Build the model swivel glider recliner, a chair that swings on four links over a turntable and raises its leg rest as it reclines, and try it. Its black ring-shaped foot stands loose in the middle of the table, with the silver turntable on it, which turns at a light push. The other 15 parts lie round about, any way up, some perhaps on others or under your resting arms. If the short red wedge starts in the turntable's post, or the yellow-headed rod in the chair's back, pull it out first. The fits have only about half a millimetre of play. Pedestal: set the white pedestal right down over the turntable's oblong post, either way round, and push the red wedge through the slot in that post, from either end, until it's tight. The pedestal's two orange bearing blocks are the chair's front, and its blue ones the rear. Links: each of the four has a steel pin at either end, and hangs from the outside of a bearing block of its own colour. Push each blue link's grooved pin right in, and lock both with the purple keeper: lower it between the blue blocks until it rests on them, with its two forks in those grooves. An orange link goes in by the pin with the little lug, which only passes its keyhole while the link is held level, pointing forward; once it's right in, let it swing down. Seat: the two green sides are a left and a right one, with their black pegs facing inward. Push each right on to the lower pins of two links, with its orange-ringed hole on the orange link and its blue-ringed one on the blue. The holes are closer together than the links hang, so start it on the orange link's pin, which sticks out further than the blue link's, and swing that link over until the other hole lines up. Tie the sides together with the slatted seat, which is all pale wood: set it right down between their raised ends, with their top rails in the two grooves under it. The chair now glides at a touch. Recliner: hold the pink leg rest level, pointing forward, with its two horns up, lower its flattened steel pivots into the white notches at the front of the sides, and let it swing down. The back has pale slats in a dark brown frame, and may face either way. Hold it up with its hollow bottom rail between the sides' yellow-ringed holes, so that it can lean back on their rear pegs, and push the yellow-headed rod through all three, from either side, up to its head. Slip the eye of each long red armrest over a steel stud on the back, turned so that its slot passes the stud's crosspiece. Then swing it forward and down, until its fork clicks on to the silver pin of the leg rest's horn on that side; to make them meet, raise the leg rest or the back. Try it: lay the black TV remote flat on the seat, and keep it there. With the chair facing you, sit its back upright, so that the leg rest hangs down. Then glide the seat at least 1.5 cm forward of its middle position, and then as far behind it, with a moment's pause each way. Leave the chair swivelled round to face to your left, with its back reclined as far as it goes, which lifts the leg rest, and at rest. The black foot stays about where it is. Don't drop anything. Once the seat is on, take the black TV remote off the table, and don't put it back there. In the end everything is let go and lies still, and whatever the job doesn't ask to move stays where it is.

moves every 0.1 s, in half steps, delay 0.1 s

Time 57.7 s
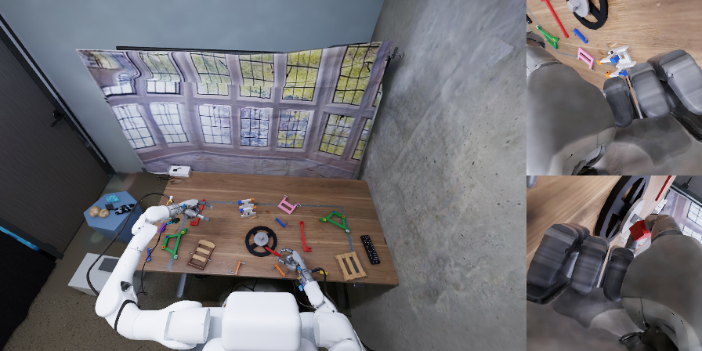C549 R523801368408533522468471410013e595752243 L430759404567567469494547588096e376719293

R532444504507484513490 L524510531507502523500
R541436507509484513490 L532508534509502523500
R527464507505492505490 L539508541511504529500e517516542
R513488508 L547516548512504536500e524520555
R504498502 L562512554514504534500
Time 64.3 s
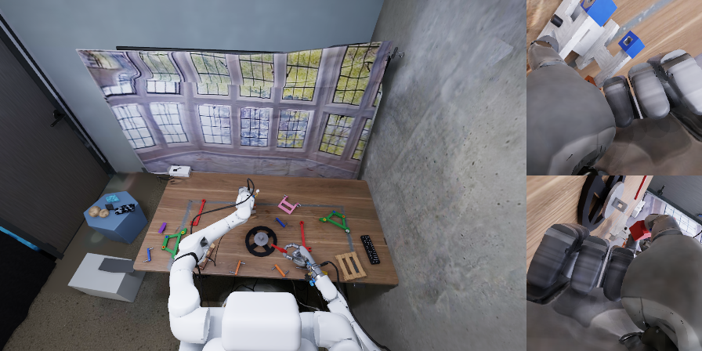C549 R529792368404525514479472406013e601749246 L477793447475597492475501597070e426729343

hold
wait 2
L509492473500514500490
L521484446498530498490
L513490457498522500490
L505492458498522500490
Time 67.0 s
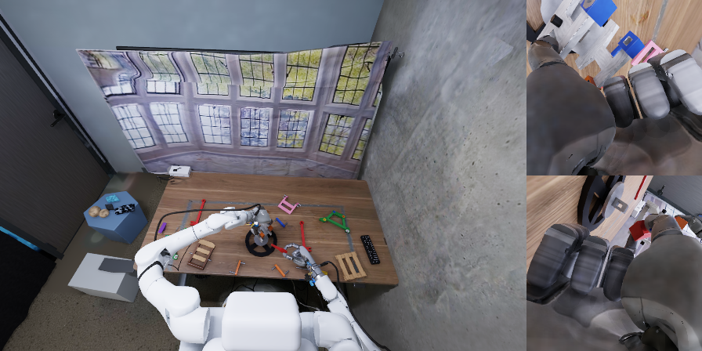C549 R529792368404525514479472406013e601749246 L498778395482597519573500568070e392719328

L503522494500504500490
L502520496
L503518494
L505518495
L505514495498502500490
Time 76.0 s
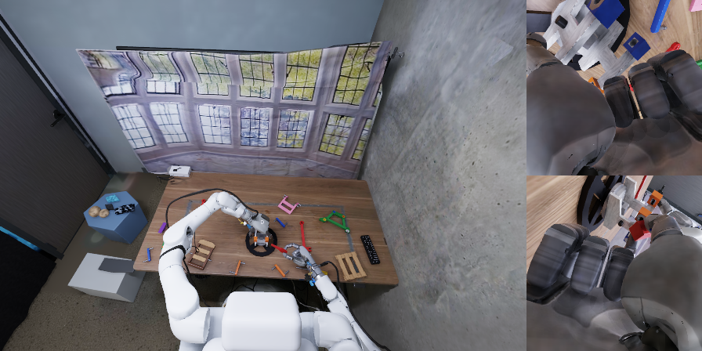C549 R529792368404525514479472406013e601749246 L496796394500597525600501498091e415714346

L504494502
L504494502
L501464494
L502434486
L515406480495494489460
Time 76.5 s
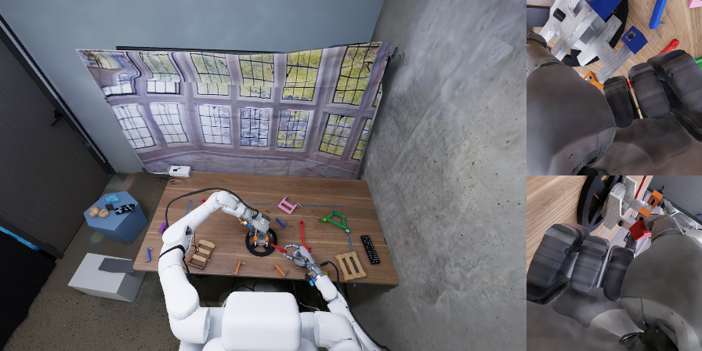C549 R529792368404525514479472406013e601749246 L497792393500597525600500498091e413713346

L523396479490490481460
L531404477485486474468e461470487
L535412478483484470488e461476485
L533422478481484470494
L535426476481484470500
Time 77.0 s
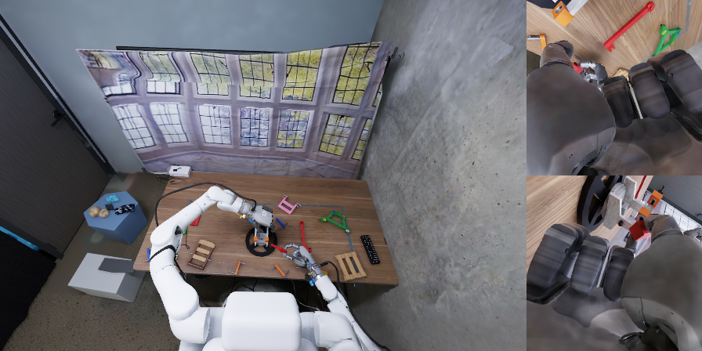C549 R529792368404525514479472406013e601749246 L506767387519597514598480509038e405708343

L537432476481484470500
L537432474480484467500
L537434474480484467500
L540434472479484469500
L538436472479484469500
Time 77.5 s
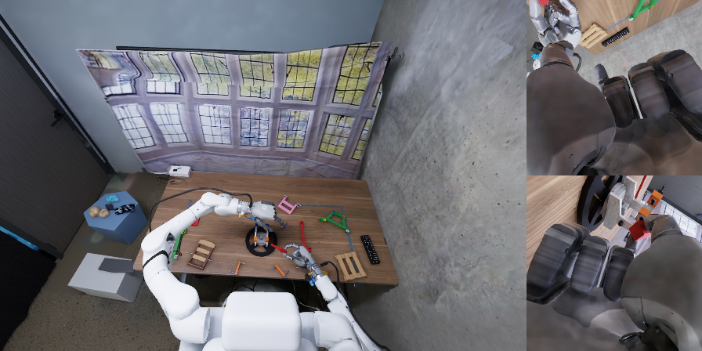C549 R529792368404525514479472406013e601749246 L516748381544590503586457527038e398710337

L535436474480484467500
L531440477478484467500
L529440479477484469500
L524442483477484471500
L522444484477484471500
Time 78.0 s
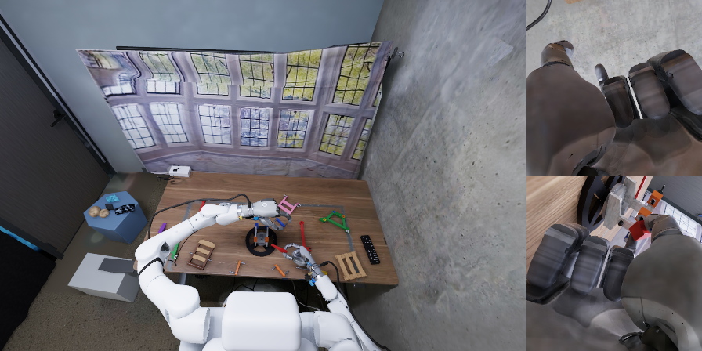C549 R529792368404525514479472406013e601749246 L526729376570571495564441549037e393716330

L515448490477484471500e488534468
L511450493475484471500e492536469
L504454498473484471500
L500460502473484471500
L489466511473484473500
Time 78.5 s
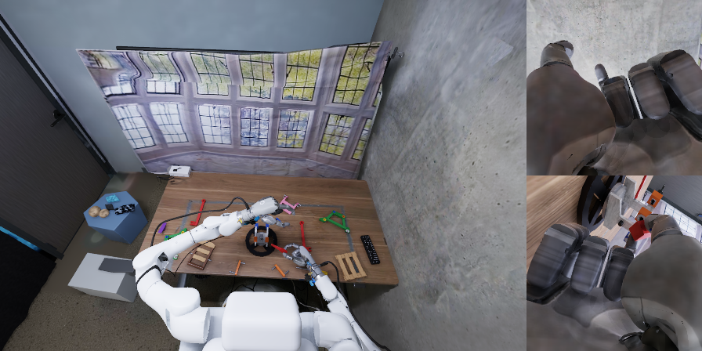C549 R529792368404525514479472406013e601749246 L529716376585552494542439567037e390722324

L480472518471484474500
L469480524471484476500
L465484526471484476500
L462490528471484476500
L465492526471484476500
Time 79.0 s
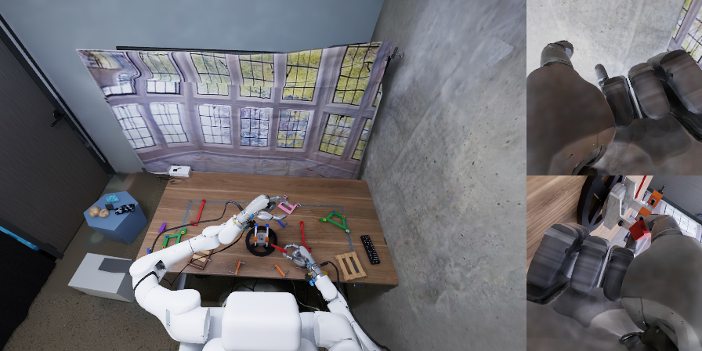C549 R529792368404525514479472406013e601749246 L523708382596529497518451585037e388725318

L463500524469486476500
L463504520469488476500
L464514518469488476500
L464518516469488476500
L462528512469490476500
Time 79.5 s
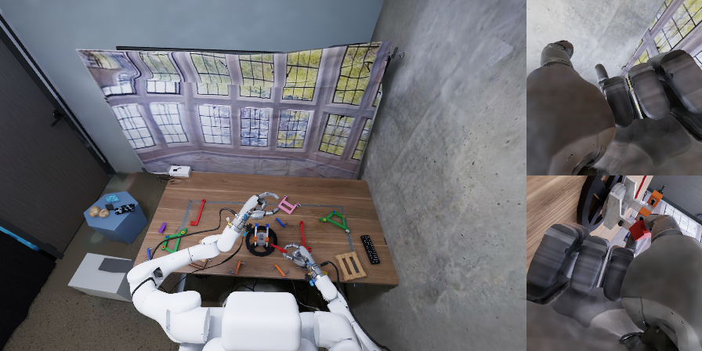C549 R529792368404525514479472406013e601749246 L514708388600508504498473596037e386728313

L463534508469490476500
L465544504469490474500
L470548500467490474500e506538463
L472554499467492474500e509544459
L472552497467492474500
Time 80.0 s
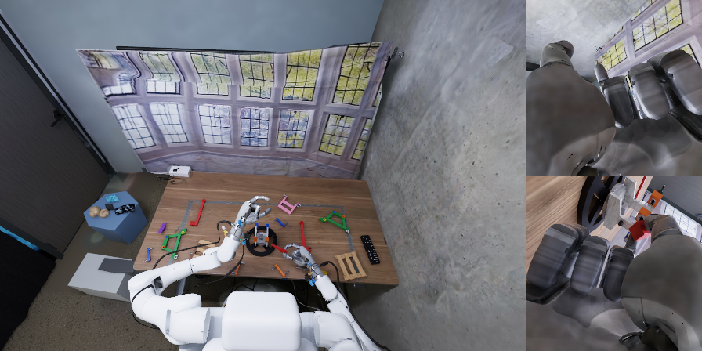C549 R529792368404525514479472406013e601749246 L504716391598486515486504599037e387735305

L472558495467490474500
L475558491467490474500
L479564487467492474500e518548450
L482568486467492474500e523550442
L478574483465490474500
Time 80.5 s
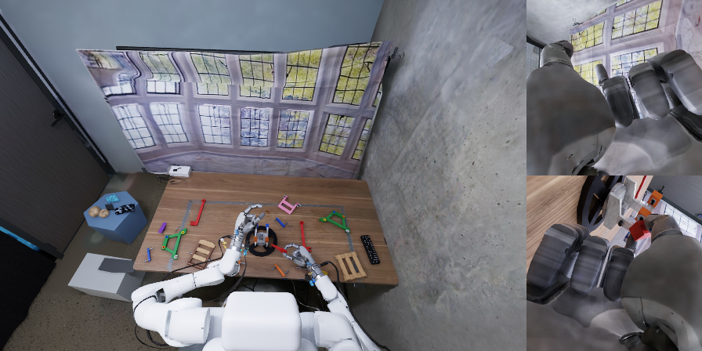C549 R529792368404525514479472406013e601749246 L498728390592472527482530594037e389743297

L478580483465490474500
L490548487480494483500e520532454
L492552485480494485500e523534446
L484564486474490481500
L488558486478494485500
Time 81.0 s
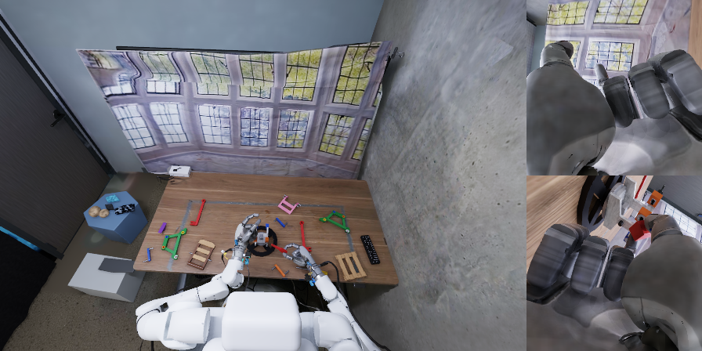C549 R529792368404525514479472406013e601749246 L493742387584463540483553583037e394751285

L490556485477494487500
L488564484474492483500e525526439
L492554483478494485500e528526435
L488560482476492485500
L484568482472492483500
